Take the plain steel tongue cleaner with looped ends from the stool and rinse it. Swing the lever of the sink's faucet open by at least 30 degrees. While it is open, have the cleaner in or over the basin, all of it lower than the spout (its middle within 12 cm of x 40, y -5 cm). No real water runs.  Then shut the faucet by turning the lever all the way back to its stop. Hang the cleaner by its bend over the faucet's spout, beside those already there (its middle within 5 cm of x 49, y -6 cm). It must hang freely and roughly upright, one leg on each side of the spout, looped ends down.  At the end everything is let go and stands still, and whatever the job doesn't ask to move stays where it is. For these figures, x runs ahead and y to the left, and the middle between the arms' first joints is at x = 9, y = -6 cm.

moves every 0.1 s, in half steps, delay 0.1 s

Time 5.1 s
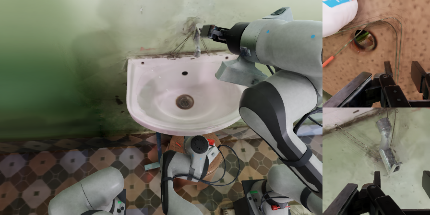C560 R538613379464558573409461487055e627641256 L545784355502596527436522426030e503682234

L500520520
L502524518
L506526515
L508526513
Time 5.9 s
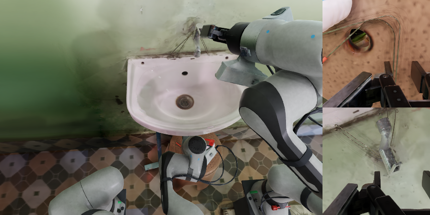C560 R538613379464558573409461487055e627641256 L544788356502597526437522426030e504683235

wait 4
L503500508
L505500511
L510502517
L510502517
L510506517
L510510517
L512514517
L512518517
L510522517
L510526515
L510526515
L510526517
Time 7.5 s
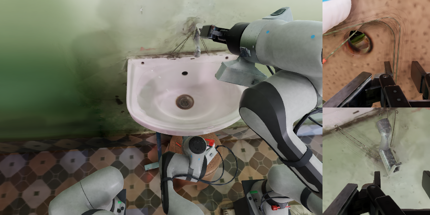C560 R538613379464558573409461486055e627641256 L544789356502597526437521426030e505683236

L510526517
L510528517
L500500500500500500500
hold
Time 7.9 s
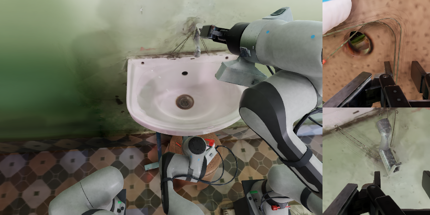C560 R538613379464558573409461486055e627641256 L544789356502597526437522425030e505683236

hold
hold
L500500500500500500470
L500500500500500500470
L500500500500500500471
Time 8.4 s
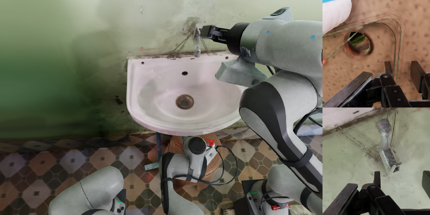C560 R538613379464558573409461486055e627641256 L544789356502597526437522426021e505683236

L498500500500500500488
hold
hold
hold
